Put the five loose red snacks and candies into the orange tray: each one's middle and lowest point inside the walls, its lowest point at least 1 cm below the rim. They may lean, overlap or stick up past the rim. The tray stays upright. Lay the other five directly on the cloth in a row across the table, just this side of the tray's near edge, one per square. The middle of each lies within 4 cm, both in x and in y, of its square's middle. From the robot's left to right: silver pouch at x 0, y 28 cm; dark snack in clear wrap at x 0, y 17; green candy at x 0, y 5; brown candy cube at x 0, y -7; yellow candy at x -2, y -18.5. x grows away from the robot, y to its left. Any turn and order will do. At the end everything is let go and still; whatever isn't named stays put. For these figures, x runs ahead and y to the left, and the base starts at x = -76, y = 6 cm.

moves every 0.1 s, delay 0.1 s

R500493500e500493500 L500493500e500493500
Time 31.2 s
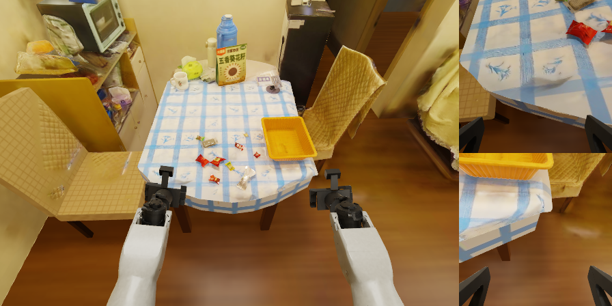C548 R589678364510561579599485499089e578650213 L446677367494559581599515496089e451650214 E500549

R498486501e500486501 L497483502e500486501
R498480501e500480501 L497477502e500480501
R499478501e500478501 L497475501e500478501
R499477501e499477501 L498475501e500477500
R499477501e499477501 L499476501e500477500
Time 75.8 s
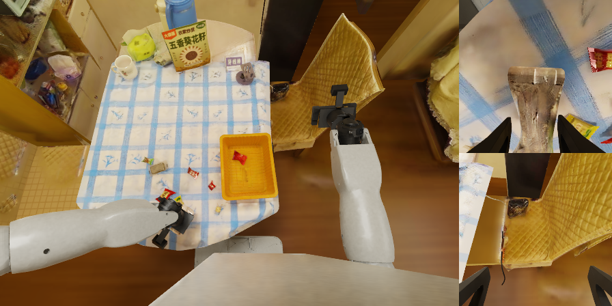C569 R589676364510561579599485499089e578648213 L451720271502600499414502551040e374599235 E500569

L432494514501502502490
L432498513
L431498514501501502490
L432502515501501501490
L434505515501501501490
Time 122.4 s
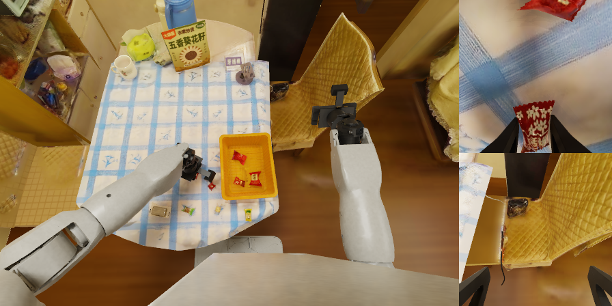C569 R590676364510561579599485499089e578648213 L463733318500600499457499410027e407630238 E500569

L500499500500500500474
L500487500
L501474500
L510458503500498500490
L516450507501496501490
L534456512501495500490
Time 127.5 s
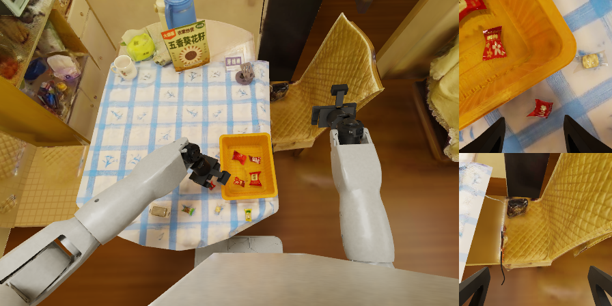C569 R589676364510561579599485499089e578648213 L484715303534592479451499413051e406631232 E500569

L497509496499502498500
L500503498
hold
hold
hold
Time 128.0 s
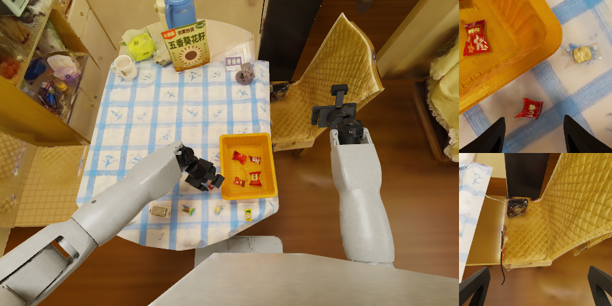C569 R590676364510561579599485499089e578648213 L484718303536591478450499414051e405631231 E500569

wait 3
L500508501499496500510
L501517503499492500510
L501522501499491500506
L501524497499491500500
L500523497499495500500
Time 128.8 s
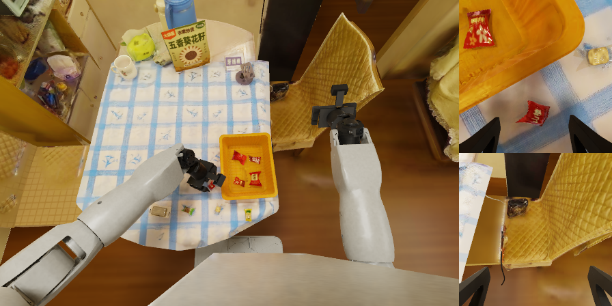C569 R590676364510561579599485499089e578648213 L484724304538591481457500410060e408632231 E500569

L500522497
L501515499
L502510500
L501504500
hold
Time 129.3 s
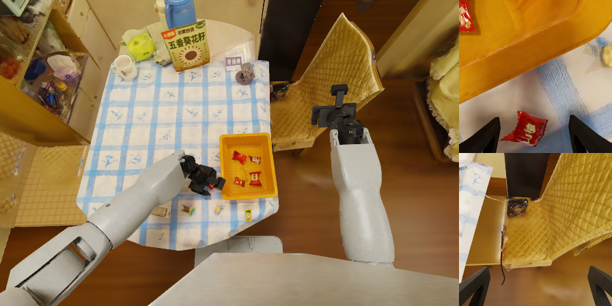C569 R590676364510561579599485499089e578648213 L484733302539590481461498408060e412635230 E500569

hold
hold
L499499501501500500460
L499499501501500500460
L499499500500500500460
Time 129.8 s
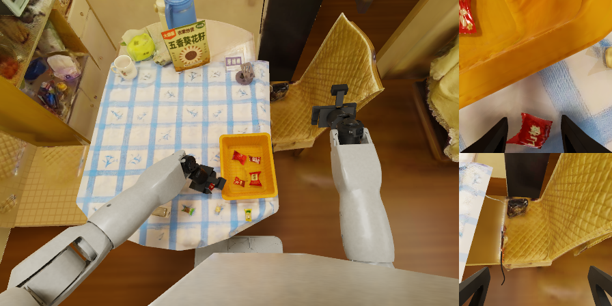C569 R590676364510561579599485499089e578648213 L484733303539590482461498408037e412635230 E500569

L500499500500500500474
L500499500500500500475
L500499499500500500475
hold
L500486500
L500474500
L499458500500503500490
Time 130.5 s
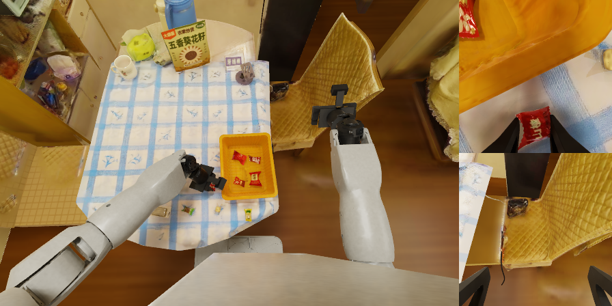C569 R590676364510561579599485499089e578648213 L485730303539590482460499408026e411634230 E500569

L498448502500506500490
L510451509500507501490
L524457516501507501490
L543470528502507499490
L554483529501508498490
